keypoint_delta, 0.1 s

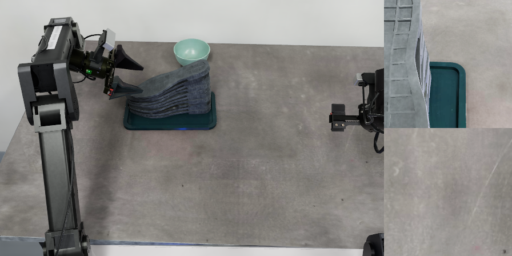R 386 661 640, 2 77 64, 100 1 -4, 87. L -140 651 785, 90 43 6, 7 0 -100, 86. Camera 822, 0 73 68, 100 0 0

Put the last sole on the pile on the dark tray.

done
